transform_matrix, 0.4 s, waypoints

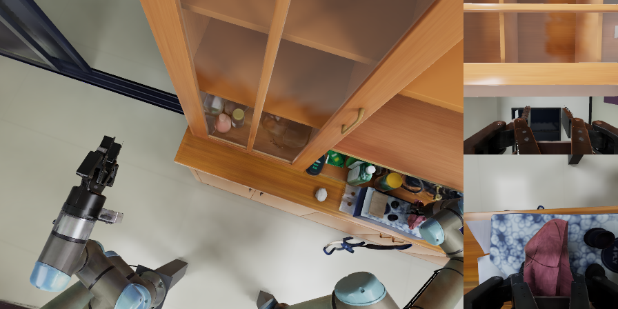R 656 -644 88, 0 0 -100, 5 100 0, 49. L 434 379 682, 100 0 0, 0 0 -100, 45. Camera 338 52 1363, 24 8 -97, 33 -94 0
right matrix: -0.999 0.051 -0.001 0.656 0.051 0.999 0.002 -0.644 0.001 0.002 -1.000 0.088; gripper: 0.049
left matrix: -0.002 -0.003 1.000 0.434 -1.000 0.003 -0.002 0.379 -0.003 -1.000 -0.003 0.682; gripper: 0.045

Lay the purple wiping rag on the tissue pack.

right matrix: -0.999 0.051 -0.004 0.655 0.051 0.999 0.005 -0.644 0.004 0.005 -1.000 0.085
left matrix: -0.001 -0.003 1.000 0.434 -1.000 0.004 -0.001 0.379 -0.004 -1.000 -0.003 0.682
